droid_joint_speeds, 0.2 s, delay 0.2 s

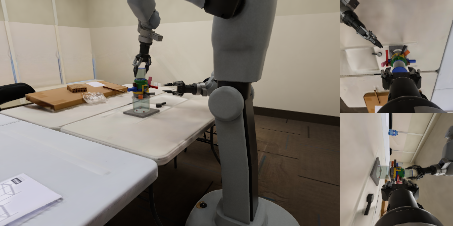R joints -28 31 -73 101 -37 -21 50, 421 -93 142, 74 67 7, -11 1 99, 31. L joints -42 -71 89 -94 5 -16 62, 516 2 219, 26 -2 -97, 6 100 0, 80. Camera -246 975 371, 49 -82 -29, -86 -51 0

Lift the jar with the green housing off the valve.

[0.00, 0.00, 0.00, 0.00, 0.00, 0.00, 0.00, 0.68, 0.04, -0.01, 0.00, 0.03, 0.04, 0.00, -0.01, 0.20]
